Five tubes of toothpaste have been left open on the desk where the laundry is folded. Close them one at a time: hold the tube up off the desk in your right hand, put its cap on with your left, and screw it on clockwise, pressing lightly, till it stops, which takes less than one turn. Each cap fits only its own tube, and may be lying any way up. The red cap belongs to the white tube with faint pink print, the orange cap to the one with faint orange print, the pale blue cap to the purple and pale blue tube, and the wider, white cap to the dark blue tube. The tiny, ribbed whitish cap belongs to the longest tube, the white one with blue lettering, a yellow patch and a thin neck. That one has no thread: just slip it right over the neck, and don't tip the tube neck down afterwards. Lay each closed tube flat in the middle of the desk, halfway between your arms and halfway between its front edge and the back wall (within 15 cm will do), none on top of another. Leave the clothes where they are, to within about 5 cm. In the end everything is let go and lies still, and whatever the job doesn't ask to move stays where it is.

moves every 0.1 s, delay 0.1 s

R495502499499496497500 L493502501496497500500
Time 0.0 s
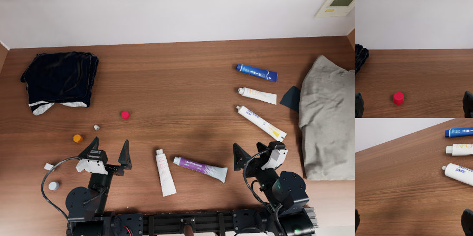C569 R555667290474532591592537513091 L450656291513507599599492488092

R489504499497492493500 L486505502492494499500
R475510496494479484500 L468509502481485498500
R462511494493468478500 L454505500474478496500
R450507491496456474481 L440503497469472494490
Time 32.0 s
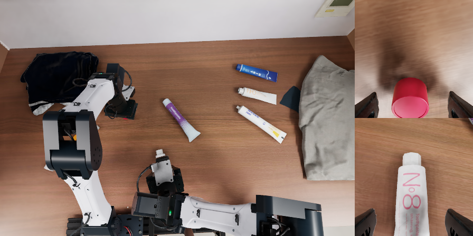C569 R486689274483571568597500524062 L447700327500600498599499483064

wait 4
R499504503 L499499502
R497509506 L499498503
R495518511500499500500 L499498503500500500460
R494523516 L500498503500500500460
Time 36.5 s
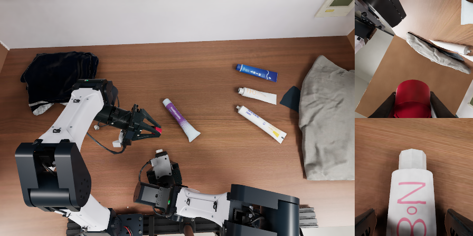C569 R485699280483571568597499526062 L486656297589541480499546589029

L501522500499497493490
L502529501499496490490
L502526500499497491490
L502520500498498493490
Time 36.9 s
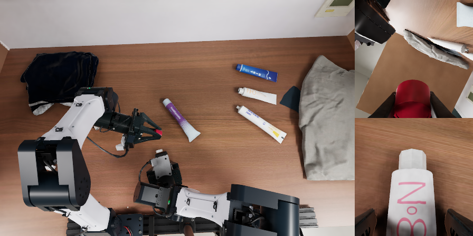C569 R485699280483571568597499526062 L486663297593534484499545589029

L501511501499499495490
L501508502499500497490
L501508502
L501508501
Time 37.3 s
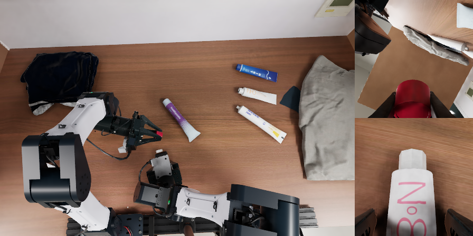C569 R485699280483571568597499526062 L486664297594531485499544590029

L501508501
L500509501
L500507501
L500503501
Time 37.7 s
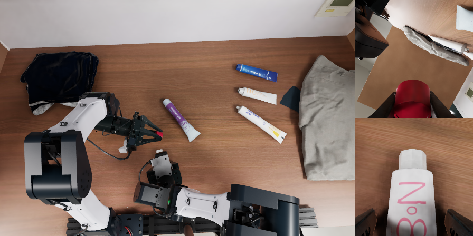C569 R485699280483571568597499526062 L486666297594530484500546589029

hold
hold
hold
R500499501500500500460 L492498502504499503490
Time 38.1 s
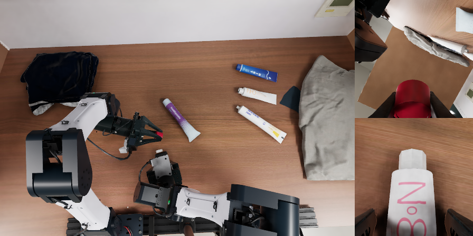C569 R485699280483571568597499526062 L486666297594530484500546589029

R500499501500500500460 L484497504508499506490
R500499500500500500476 L461493506518498517490
R500499500500500500481 L443488507528499526490
R499496500500500500481 L425484506534499536490
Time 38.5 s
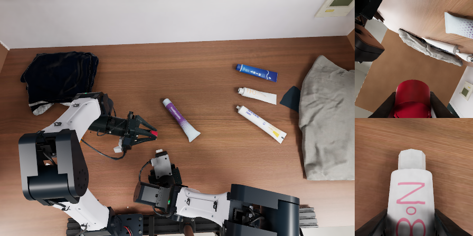C569 R485699280483571568597499526037 L479666299592537490494540592029

R499492500500500500481 L416487505534499543490
R506482508496494500490 L410496503527499546490
R511473515492488500490 L407502503522498548490
R520471523491475502490 L405508504516498547490
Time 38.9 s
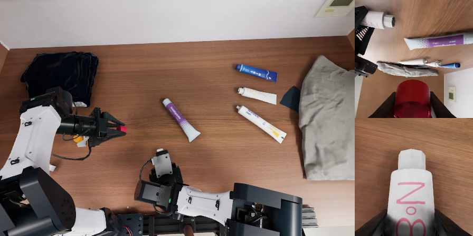C569 R488696283482574565596499527037 L450662301569571515478501598029

R524476523491463503490 L403509504512497546490
R527480516500452503490 L402509503508496543490
R524478506508445504490 L402508501504495541490
R521472495521441505490 L402508498501494539490
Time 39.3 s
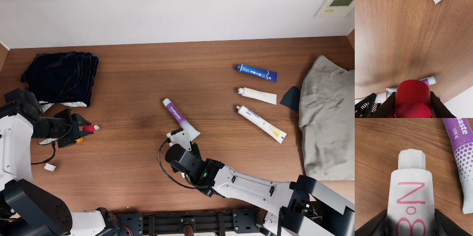C569 R501688295459572556585507553037 L421667303536589528475480595029

R519467490530440506490 L402510495498493538490
R517475481538444504490 L402512488494492536490
R514483475542449503490 L403509483491491534490
R491492475529461500490 L413503481491492531490
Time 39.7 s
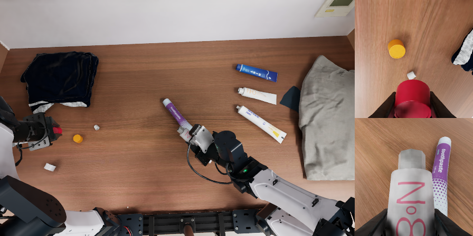C569 R512679298431548555555484582037 L393672302503595530473472592029

R470496479515473498490 L425499480491493527490
R465494486507482500490 L447495484492495521490
R472490494504489502490 L462493488494496516490
R482485500504494503490 L475491494496498512490
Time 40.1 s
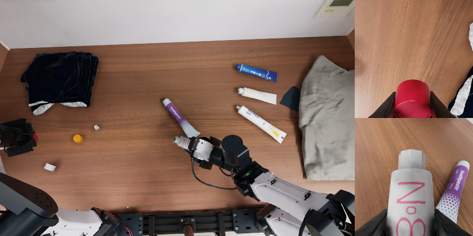C569 R508681294424546545537474589037 L377674298486596524473473592029

R486485501503495503490 L481491497498499509490
R489487500502496503490 L484491499499499508490
R489488500502496503490 L485491500499499508490
R490489499502496503490 L486491500499499507490
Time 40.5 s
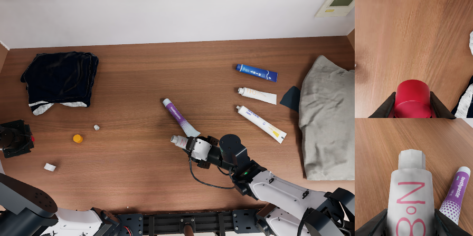C569 R506680294423545545536473589037 L375674297483596523474473593029

R490489499502496503490 L486491500499499507490
R492491499501497503490 L489492500499499506490
R494494499501497502490 L493495499499499504490
R496496498 L496498499
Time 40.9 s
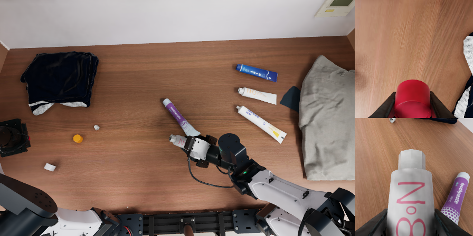C569 R504678294421543544535472589037 L372673297478595522474473593029

R497498499 L498498500
hold
hold
hold
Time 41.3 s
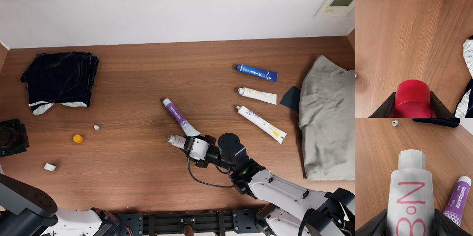C569 R503677294420542543534472590037 L372672296477595521474473593029

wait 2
L508502504501501497490
L516505508501503494490
L539512516502507486490
L559518522502510477490
L582521528502512469490
L593521528501512465490
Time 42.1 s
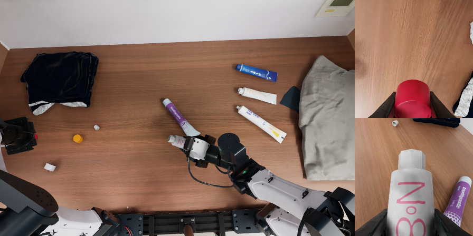C569 R503677294420542543534472590037 L381675299489597521478477595029

L598514523500510462490
L601510517499509460490
L602503511496506459490
L604497506494505458490
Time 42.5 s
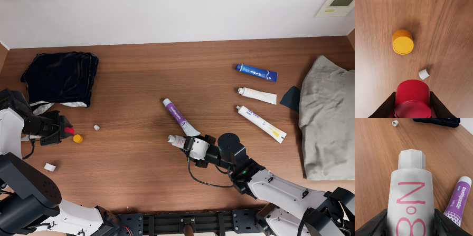C569 R503677294420542543534472590037 L413679306531594516485488598029

L605491499490503457490
L604486494486502456490
L603479489482499456490
L601475487478498456490
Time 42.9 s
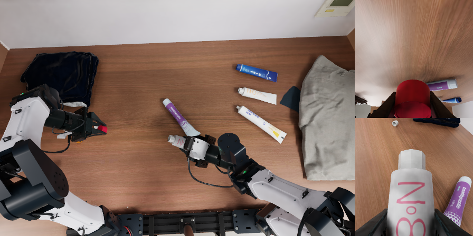C569 R503677294420542543534472590037 L440677305561579503491503600029

L599469485474495457490
L597467483469493458490
L585475484472492466490
L573483486475491474490
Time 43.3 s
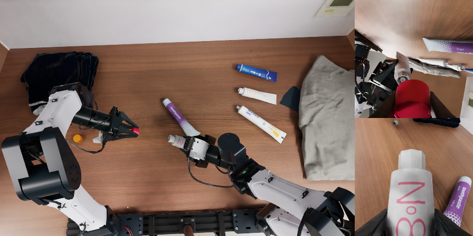C569 R503677294420542543534472590037 L469669301585550486499528596029

L549490490481491482490
L532492490484492488490
L517491493488494492490
L511490492490496494490
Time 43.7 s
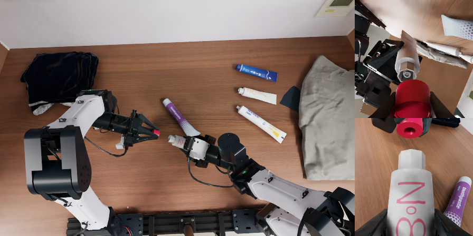C569 R503677294420542543534472590037 L484669299592535485500540591029

L508490492493497495490
L507491492494497495490
L507491492494498495490
L507491491494498495490
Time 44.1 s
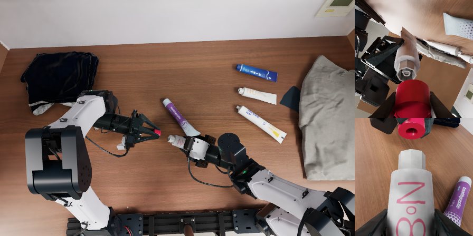C569 R503677294420542543534472590037 L484668299593534485499543590029

L506492493496498496490
L504494496498499498490
L502496498
hold
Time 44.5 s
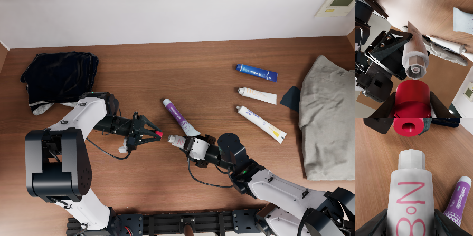C569 R503677294420542543534472590037 L486666297594530485499546589029

hold
hold
L503502500
L506504501500500500490
L511506501
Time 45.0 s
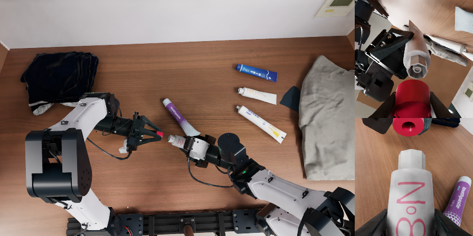C569 R503677294420542543534472590037 L486666297594530485499546589029

L513506500
L510503499
L507501499497498500490
L503501501498498500490
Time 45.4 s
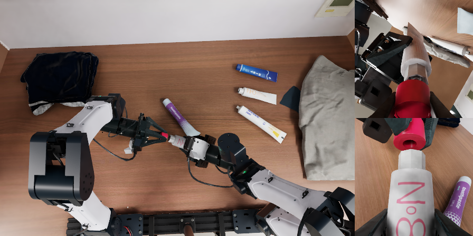C569 R503677294420542543534472590037 L490668297594530485500545589029

hold
hold
L500500502
L500500502
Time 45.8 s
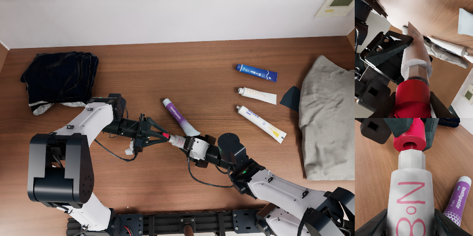C569 R503677294420542543534472590037 L491668297594530485498548588029

hold
hold
hold
hold
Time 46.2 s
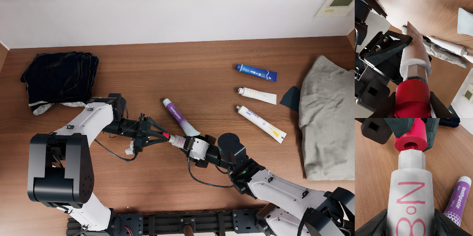C569 R503677294420542543534472590037 L491668297594530486498547588029

L499501501
hold
L499501501500500501490
L499502501
L499502501
L499502501
L499502501
L499502501
L499502501
L499502501
L499502501
hold
L500502501
L500502501
L501502500
L501502500
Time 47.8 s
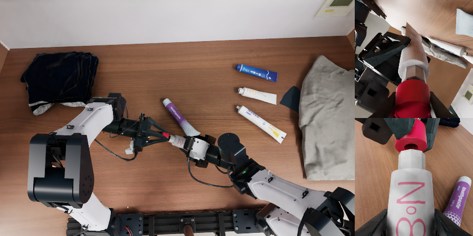C569 R503677294420542543534472590037 L490669297594531486498547589029

L503502499
L505503498
L507504496
L509504493
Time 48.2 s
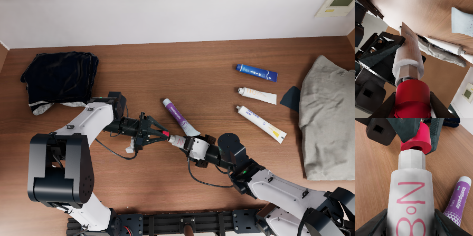C569 R503677294420542543534472590037 L491669299594531487497545590029

L508504491496500500490
R499499498 L510503490496500500490
R498497496 L511502490497501500490
R497497495499497502490 L510501490497501500490
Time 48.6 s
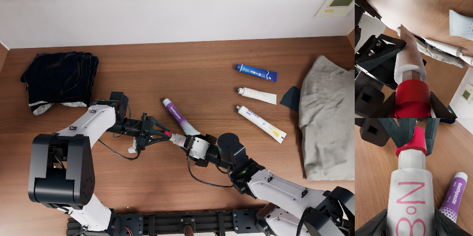C569 R504678295423544546536471589037 L493671298594531487497545589029

R497497495499496502490 L509503490497501500490
R498497496500497502490 L507502492
R498497497 L505502494
R499498497 L502501495
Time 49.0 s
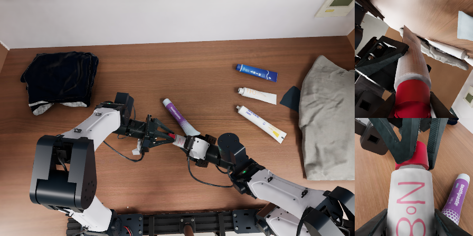C569 R504678294421543544535472589037 L496672297594531486498546589029

R499498498 L501500496
R499498498 L501500496
R498498498 L501501496
R498498498 L501501496
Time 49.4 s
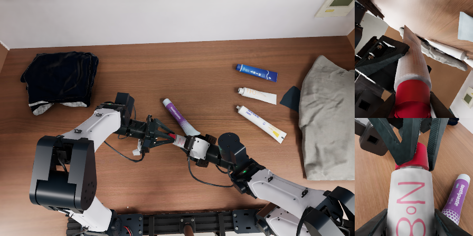C569 R504678294421543544535472590037 L496672297594531486498548588029

R499498498 L501501496
R499498498 L501501496
R499499498 L501501496
R499499498 L501501497
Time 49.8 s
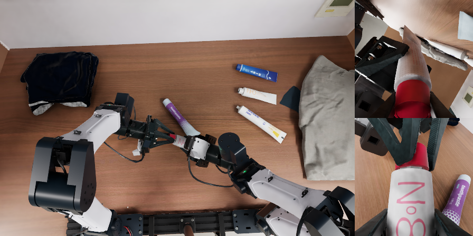C569 R504678294421543543534472590037 L496672297594531486497547588029

R499499498 L502501496507504499490
R499499499 L502501496514508498490
R499499499 L503502495520512497490
L504502498524514496490
R501500502 L505503500527515495490
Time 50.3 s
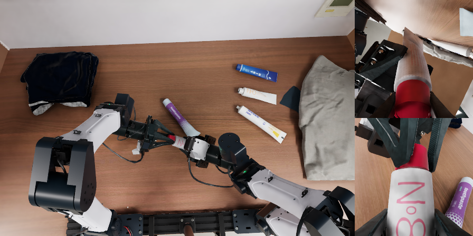C569 R503677293419542542533473591037 L496671295594531484503537593029

R502501502 L506504501528515494490
R502501502 L506505501529515494490
R501501501 L507505500529515493490
L507505500528516493490
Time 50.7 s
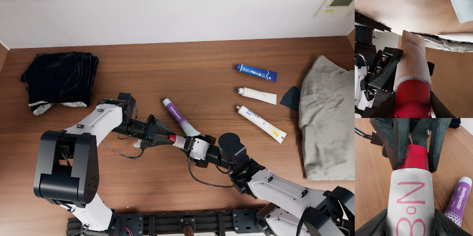C569 R503677294420542543533472590037 L496671295593531480516513598029

L507505499528516494490
L507505500529516493490
L506504499529516493490
L506504499529516493490
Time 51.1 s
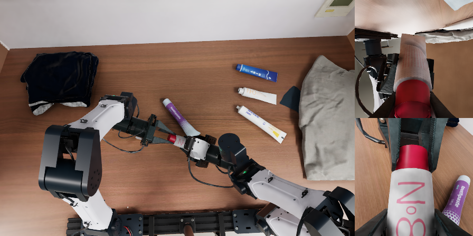C569 R504678294421542544534472590037 L496671295592531476529488595029

L507505499529516493490
L507505499529516493490
L507504499528516493490
R499499499 L507504499528516493490
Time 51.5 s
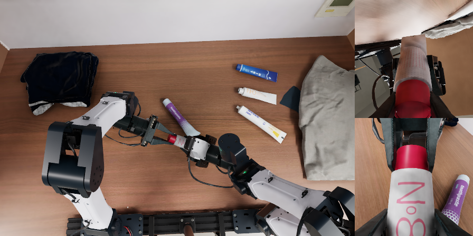C569 R504678294421542544535472589037 L496672295591533473539462584029

R499499499 L508504499528516492490
R498499499 L508504499527516492490
R498499498 L508504499527517492490
R498499498 L508503499528517492490
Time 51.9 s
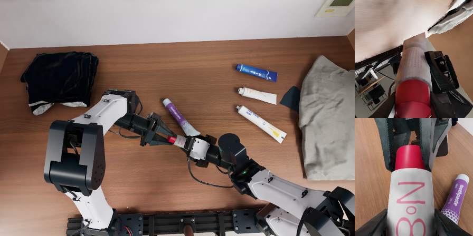C569 R504678294421543545535471589037 L496672295589535470546441567029

R498498498 L507503500528517491490
R498498498 L507503499529517491490
R498500497 L500500500500500500490
R497501496496498501490 L500500500500500500490
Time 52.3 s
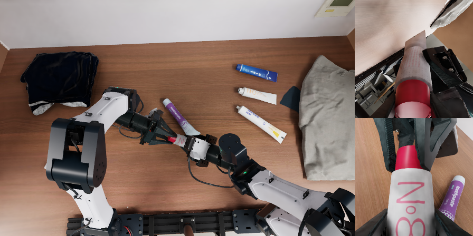C569 R504677295422542546535468588037 L496672295588536469547430553029

R497502496496498501490
R497501497497498501490
R497501497
R497501497
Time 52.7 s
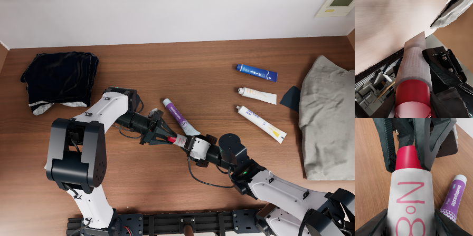C569 R504677295421542545536471589037 L496672295588536468548431555029

R498501498 L501500499509505498490
R498500498 L501500499517508496490
R498500498 L502500499524512494490
R498500499 L500500500500500500490
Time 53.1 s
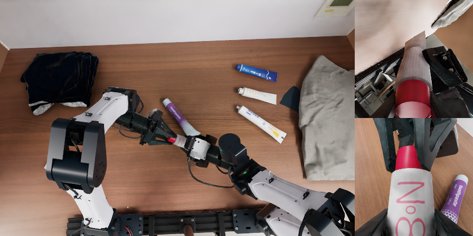C569 R504677294421542545535471589037 L496672295588536468548431554029

R498501499 L500500500500500500490
R499501499
hold
hold
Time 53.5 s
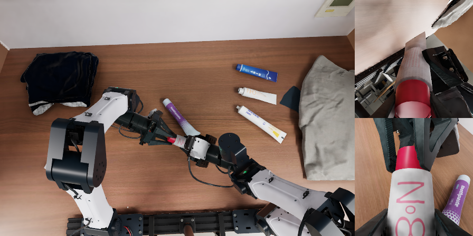C569 R504677294421542544535473590037 L496672295588536468548432555029

hold
L501499500503501499520
L501499500503501499520
R501501502 L501499500502501499512
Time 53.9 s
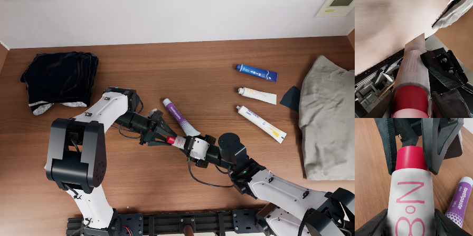C569 R503677293418542540532475591037 L496672295587537468549432555041

R506502509504505497490 L501498500
R508505511504507496490 L502497500
R509505511503507496490 L502497500
R509506511503508496490 L502498500
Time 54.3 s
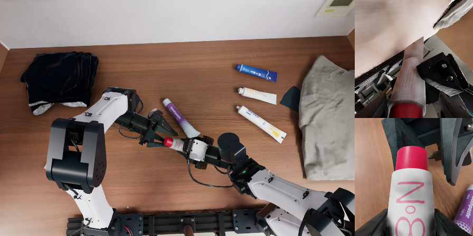C569 R501676291416540537529475592037 L496672295587537468549431553047

R509506510502507496490 L501498500
R508506508501506497490 L497496502
R506506505500505497490 L493495503
R504505502499503498490 L473495508502500503500
